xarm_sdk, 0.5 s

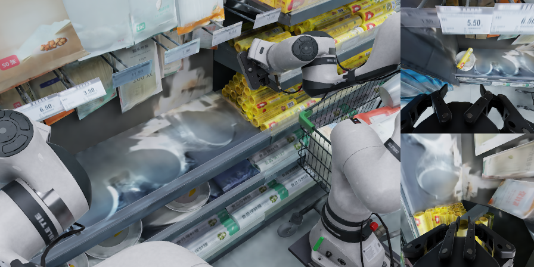R 550 -454 272, 74 -17 -65, 66 -3 75, 25. L 353 361 412, 51 1 -86, 2 -100 -1, 89. Camera -264 384 1052, 58 -45 -68, -61 -79 0
right.set_servo_cartesian([550.5, -453.7, 271.9, 131.0, 5.1, 81.8])
right.set_gripper_position(240)
left.set_servo_cartesian([352.9, 360.7, 411.9, -179.6, -30.7, 0.9])
left.set_gripper_position(844)

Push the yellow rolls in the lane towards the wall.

right.set_servo_cartesian([546.6, -490.7, 274.0, 130.4, 9.2, 77.2])
right.set_gripper_position(239)
left.set_gripper_position(845)
